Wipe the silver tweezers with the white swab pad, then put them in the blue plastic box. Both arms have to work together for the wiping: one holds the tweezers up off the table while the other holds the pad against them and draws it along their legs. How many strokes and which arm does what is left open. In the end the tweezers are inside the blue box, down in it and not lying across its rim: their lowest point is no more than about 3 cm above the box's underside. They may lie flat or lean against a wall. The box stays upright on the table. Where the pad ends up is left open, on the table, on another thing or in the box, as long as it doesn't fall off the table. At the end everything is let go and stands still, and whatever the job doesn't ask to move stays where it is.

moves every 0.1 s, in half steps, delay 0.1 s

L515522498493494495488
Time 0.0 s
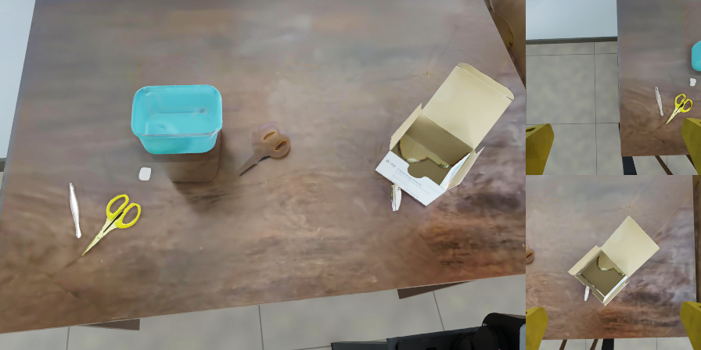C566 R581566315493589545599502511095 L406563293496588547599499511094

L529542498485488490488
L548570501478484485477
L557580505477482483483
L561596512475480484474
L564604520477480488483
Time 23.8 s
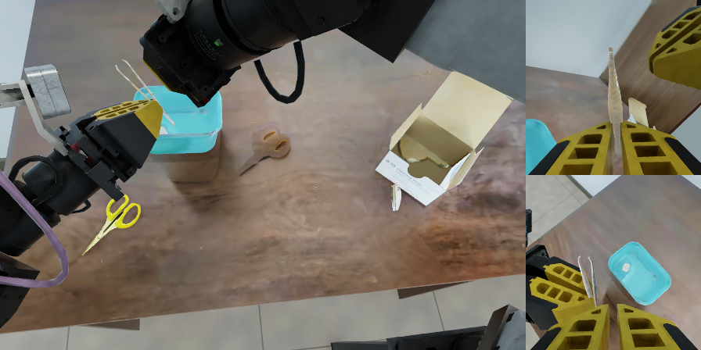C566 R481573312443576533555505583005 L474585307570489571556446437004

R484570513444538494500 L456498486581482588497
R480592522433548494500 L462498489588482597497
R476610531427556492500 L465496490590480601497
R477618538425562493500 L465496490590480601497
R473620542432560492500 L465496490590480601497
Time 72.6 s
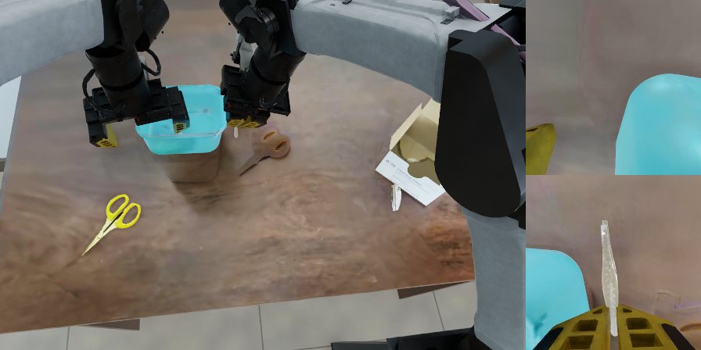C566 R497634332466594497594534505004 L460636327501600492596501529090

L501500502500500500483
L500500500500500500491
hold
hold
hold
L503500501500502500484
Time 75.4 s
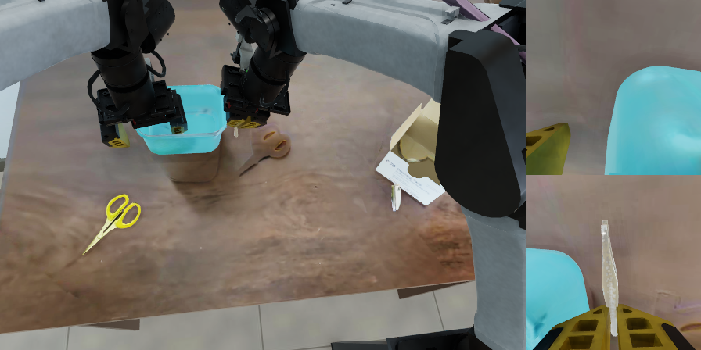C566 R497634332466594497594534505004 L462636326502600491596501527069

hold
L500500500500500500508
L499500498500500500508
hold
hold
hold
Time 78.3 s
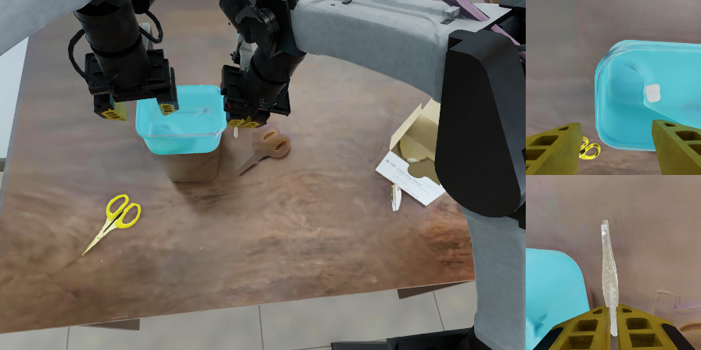C566 R497634332466594497594534505004 L464619326500600495598501517051

L500478504
L503480505
L503486505
L503492505
L502496503
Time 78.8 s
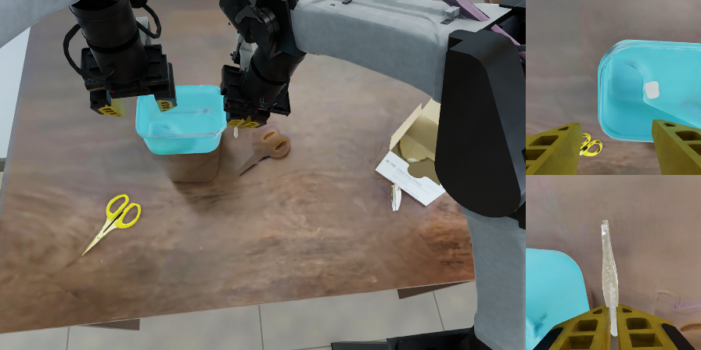C566 R497634332466594497594534505004 L464616327500600497599501517051

hold
hold
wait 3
R511496499
R524490498
R537470496
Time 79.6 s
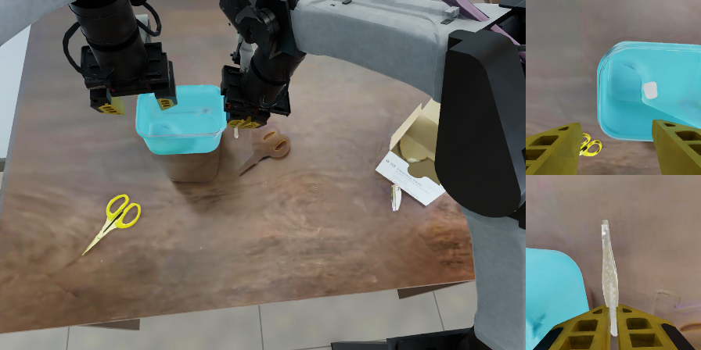C566 R498635331467594496594534505004 L464616327500600498599501517051

R543446499
R542414506513502511498 L516502496494504501490
R539396504522502520498 L533502493490508503490
R520374512548502542498 L553514500489510501485
R496354530572502560498 L562542500485512502490
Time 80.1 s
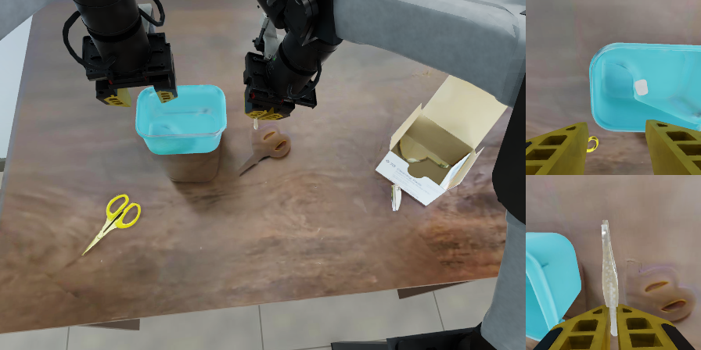C566 R507621330461592505592539506004 L468611329501600502599498513037

R481332531594502583498 L547572494476508502493
R470310537610502595498 L530582492473504501500
R472308520612500603498 L512580489475500500500
R476304506613498604498 L504576486475500500500
R483304482616494607498 L501574486477500499500
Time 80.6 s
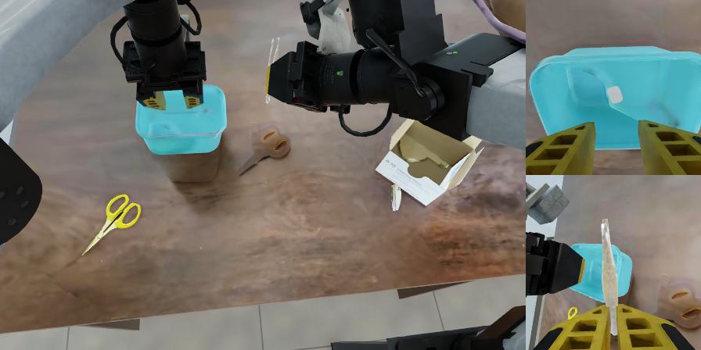C566 R508599328428552546568566532004 L475619329501600494600500509031

R494298456621490611498 L498578488477500499500
R488378449595488593498 L498578488478500501500
R481456442570486578498 L499576489479500500500
R485478449554486559498 L499574489482500501500
R486492455535488542498 L498570492484498500500
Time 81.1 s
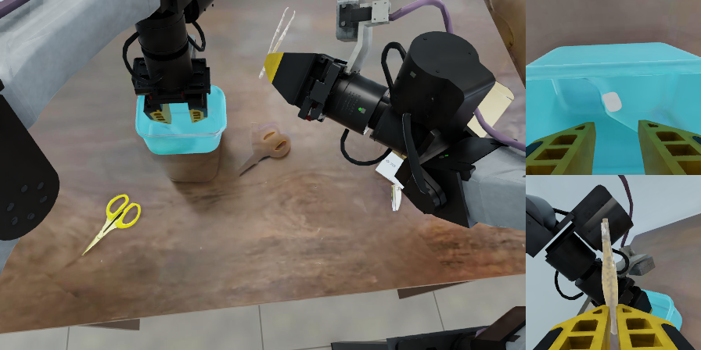C566 R506591325417504556543569558004 L476626328501599487600500508031

R492466465529490532498 L496564493487498501500
R495428482529494527498 L496566493487498501500
R494434490523494521498 L493566488485498502500
R493460492515494515498 L491564484485498502500
R493474492508494510498 L491558484485498502500
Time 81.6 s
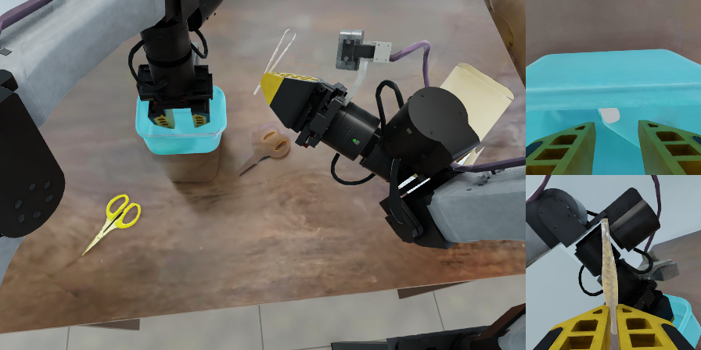C566 R506590322416490554534568565004 L477630328501599486600500508031

R493480492507496508498 L492552486487498501500
R493488495505496504498 L493542492489498501500
R494494497 L492542490489498501500
L492540490489498501500
L492540490489498501500
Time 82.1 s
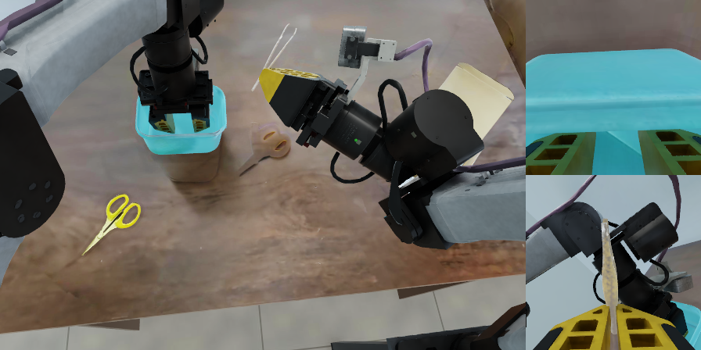C566 R505587321416486552531567568004 L477632327501599484600500507031

L492538490489498501500
L493530492491498500500
L495516496
hold
hold
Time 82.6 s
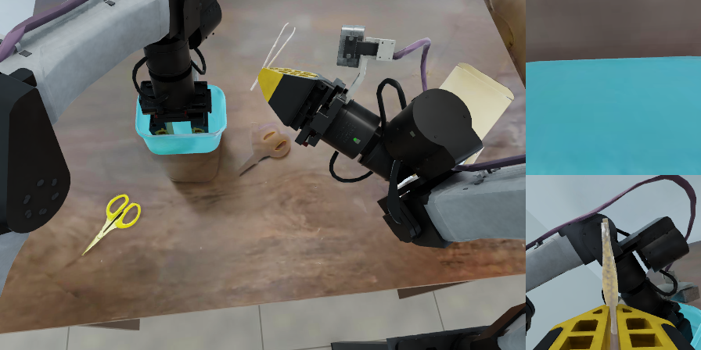C566 R505587321415486551530567568004 L476636326501598480600501508031

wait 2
L500502500
L499506498
L499506498498500501492
L499506498499500503492
L497506499
L497506499
L499506498
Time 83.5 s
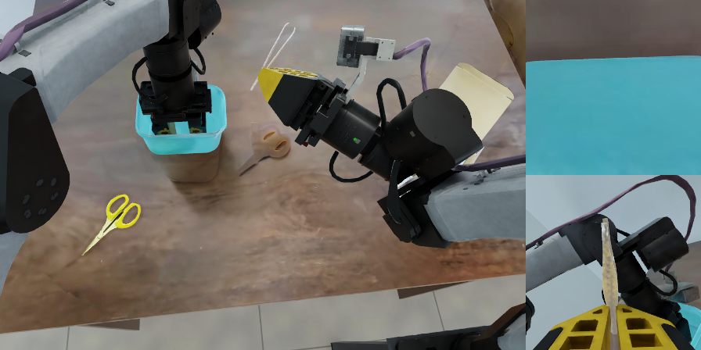C566 R505587321415486551530567568004 L476636326502598480600500509023

L499506498
L499506498498500501493
L499506498498500501493
L499506498498500501495
L499506498
L499506498
L499506498
L500506500498500501492
L499506498498500501492
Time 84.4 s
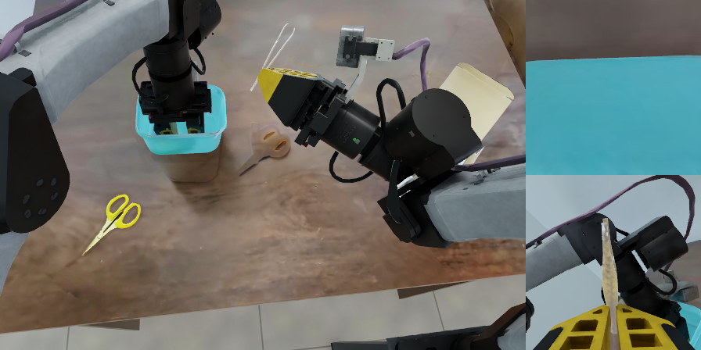C566 R505587321415486552530567568004 L476636326501598479600500509018

L500504500498500501493
L499506498
L500504500
L500506500
L500506500
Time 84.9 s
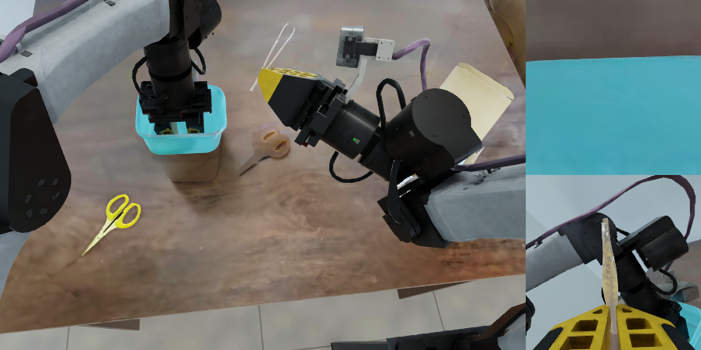C566 R505587321415486552530567568004 L476636326501598479600501509017

L500502500
L500500500500500500490
hold
L500500500500500500504
hold
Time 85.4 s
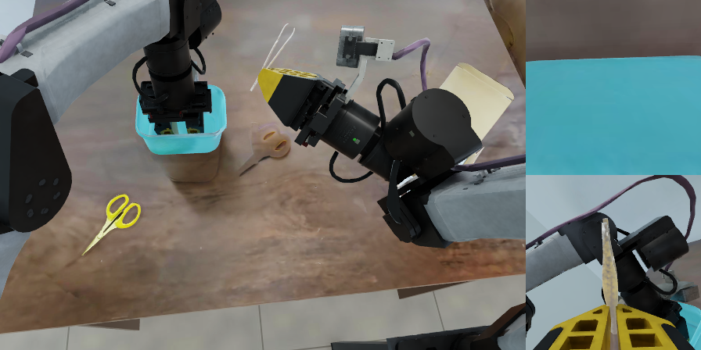C566 R505587321415486552530567568004 L476636326501598479600501509016

hold
L497490495498500501500
L492480490497500504500
L496466500502500503500
L496450509508500502500
L498426517520500503500
L497404520529502502500
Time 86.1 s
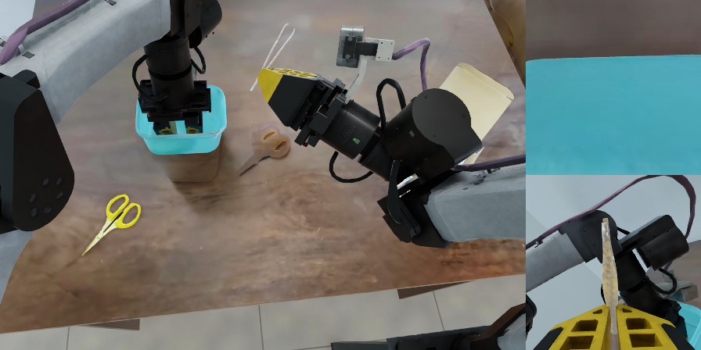C566 R505587321415486551531567568004 L475635327499598479600503508016

L507376526543506495500
L520344537556512485500
L534314545571526475500
L545302553578538468500
L552300544583552461500
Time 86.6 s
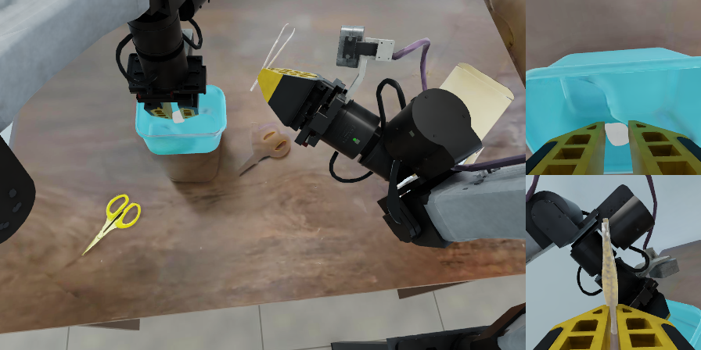C566 R505587321415486551531567568004 L476617330504600503600496500016

L559300540586560457500
L568302531590564457500
L578296525596564458500
L585302510598562462500
L590304498599558464500
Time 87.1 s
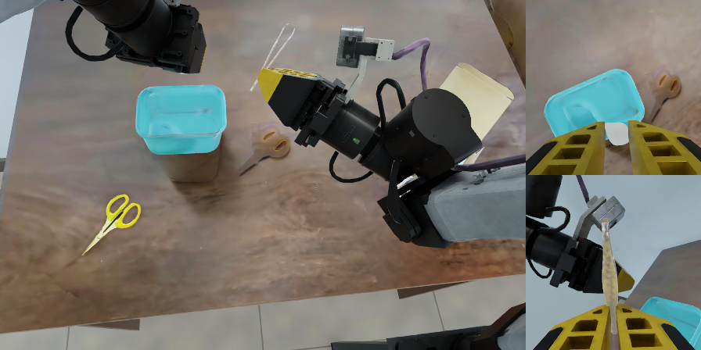C566 R505587321415486551531567568004 L484593332529588538592486463016

L589332478589552467500
L583354463578546471500
L576386460563536477500
L570408461551528481500
L565432469537520484500
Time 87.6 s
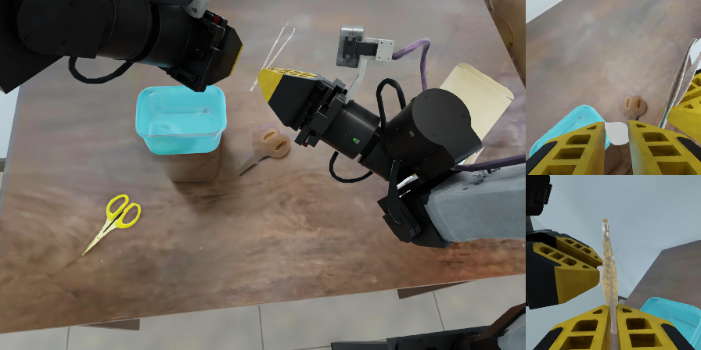C566 R505587321415486551531567568004 L497583324548571552577493437016

L559448470525514488500
L539440483523508487500
L525434495522504486500
L511436503519502485500
L507436505519500485500
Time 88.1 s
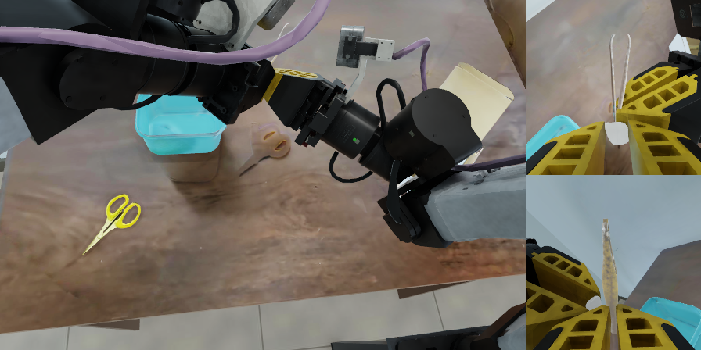C566 R505587321415486551531567568004 L504584319551570551573496432016

L507436505519502485500
L507436505519502485500
L505438502517502486500
L503446501515502490500
L502464499510500492500
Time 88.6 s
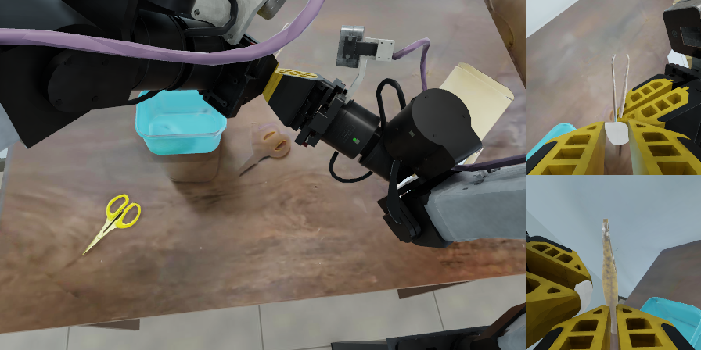C566 R505587321415486551531567568004 L504578320554563555573496432016

L503488501
L503504501
L502510499
L502510499
L502508499
L502508499
L502508499
L502508499
L500508500
L500508500
L500508500
L500508500
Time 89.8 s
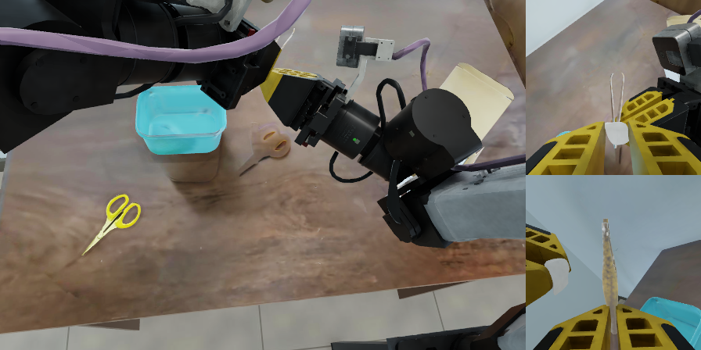C566 R505587321415486551531567568004 L505576320556561556573497432016

L500506500
hold
hold
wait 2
L507484505508504489500
L515470510516508480500
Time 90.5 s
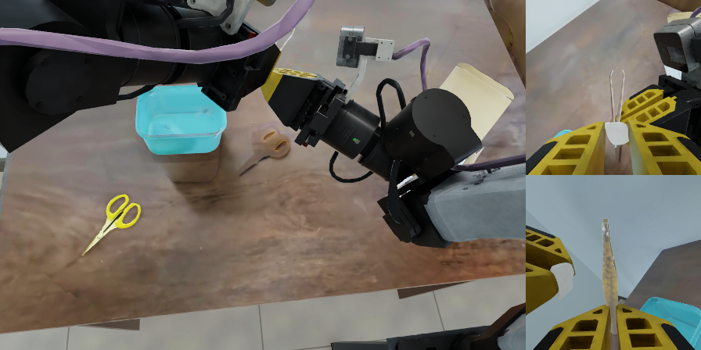C566 R505587321415486551531567568004 L505577320555562556573497432016

L516462512520508470500
L515452510524510466500
L509440509527510462500
L503430510530510458500
L498432508528508459500
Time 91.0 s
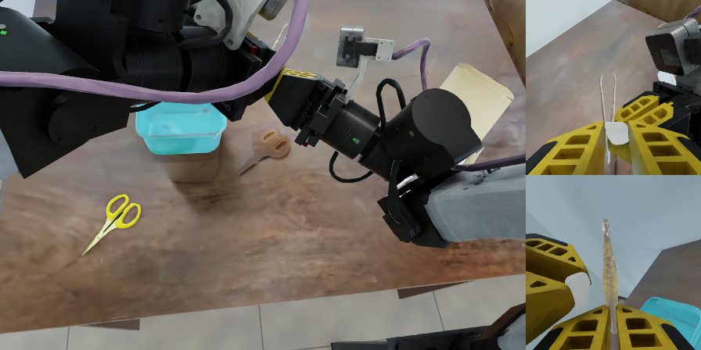C566 R505587321415486552531567568004 L507579321565551557569493428016

L497438506525508463500
L496450505520506470500
L493458504516504475500
L492464502513504479500
L491464500512502484500
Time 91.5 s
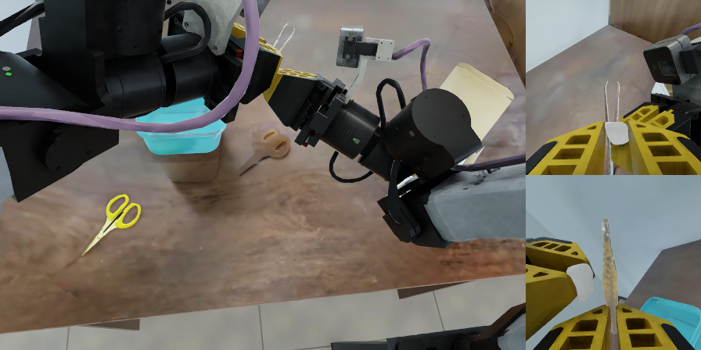C566 R505587321415486552531567568004 L507579321572539558566488426016

L492466502511502487500
L495468503509502488500
L495476503506502490500
L495480503505502493500
L495482503505500493500
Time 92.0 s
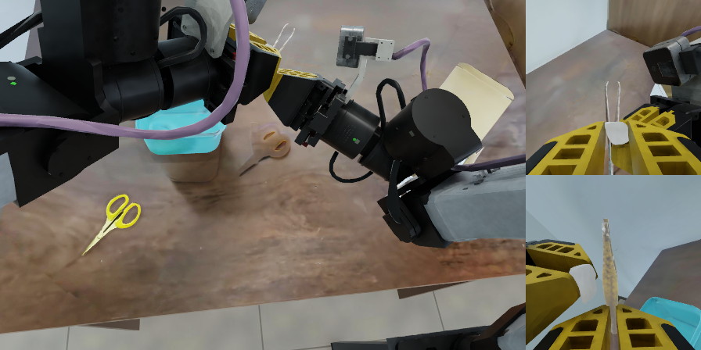C566 R505587321415486552531567568004 L507579322573537558565488425016

L495482503505500493500
L495482503506500494500
L495484503506500494500
L495484503504500495500
L495484503504500495500
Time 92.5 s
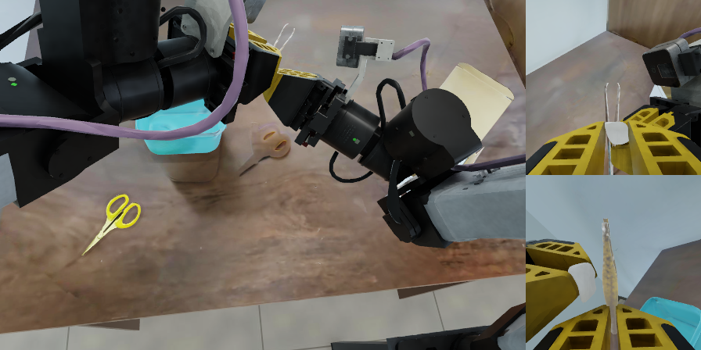C566 R505587321415486552531567568004 L507579322573536558565488425016

L495484503
L497486499
L499490498
L498492497
L498492497
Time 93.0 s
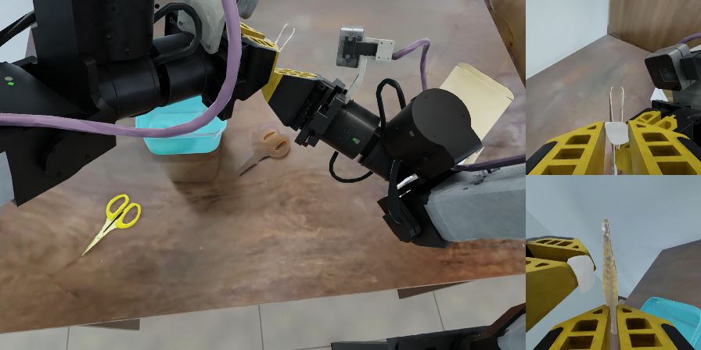C566 R505587321415486552531567568003 L507578322574534558565487425016

L499494498
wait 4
L502504503
L504506507502500499500
L509510511
L510514515
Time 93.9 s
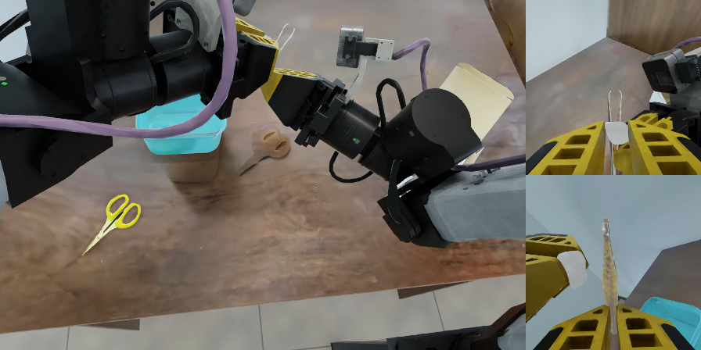C566 R505587321415486552531567568003 L507576322574532559565488425016

L512524514
L513534516497500502500
L512532514
L511528512
L510520510
